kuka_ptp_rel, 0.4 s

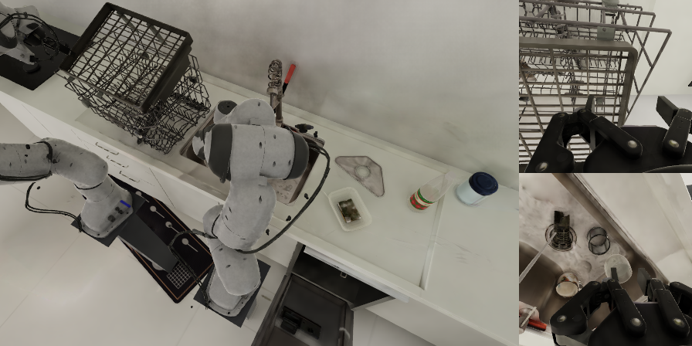R joints -39 17 70 -147 -15 160 -5, 386 -4 335, 3 23 -97, -72 68 14, 36. L joints 3 -37 42 -136 6 130 41, 352 653 638, 49 2 -87, 0 100 2, 89. Camera -160 -481 1370, 45 24 -86, 47 -88 0

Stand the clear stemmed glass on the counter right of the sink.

R: PTP_REL {A1 21.08, A2 7.57, A3 -18.39, A4 10.67, A5 -9.38, A6 -1.91, A7 11.48}
R: GRIP(34.9)
